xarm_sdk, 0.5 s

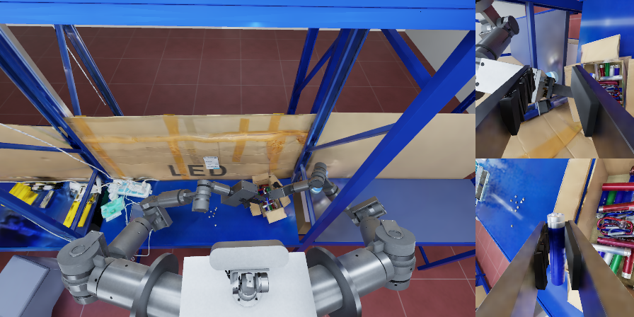R 423 -158 155, 17 66 -73, 47 -70 -53, 12. L 343 -104 271, 0 -82 -57, 0 57 -82, 30. Camera -128 36 1299, 57 -4 -82, -4 -100 1
right.set_servo_cartesian([423.3, -157.8, 154.9, -143.9, -25.4, 16.5])
right.set_gripper_position(108)
left.set_servo_cartesian([343.2, -104.5, 271.2, -125.0, -0.2, 179.8])
left.set_gripper_position(266)

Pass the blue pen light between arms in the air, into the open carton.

right.set_servo_cartesian([463.9, -169.1, 109.9, -171.9, -34.1, 42.0])
right.set_gripper_position(91)
left.set_servo_cartesian([343.0, -104.6, 271.0, -125.0, -0.2, 179.8])
left.set_gripper_position(268)
